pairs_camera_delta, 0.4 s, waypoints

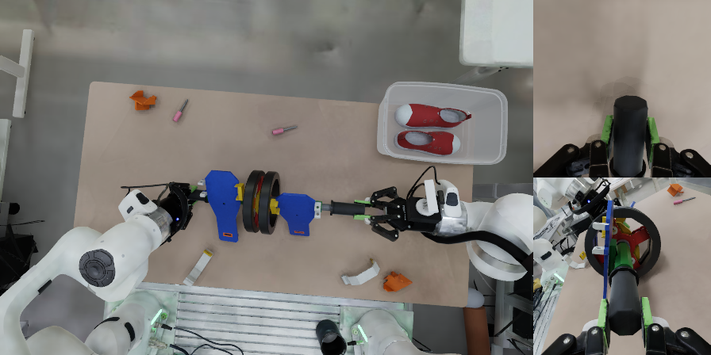R 231 82 674, -97 -7 23, 17 -89 43, 31. L -215 50 777, 23 -34 91, -1 -94 -35, 31. Camera 819, 0 -5 -100

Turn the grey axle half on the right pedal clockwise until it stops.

R: position x=-3 y=+0 z=+1 grip=-31 | L: position x=+2 y=+0 z=-4 rotation rx=+0.0 ry=-0.4 rz=-0.1 grip=-31
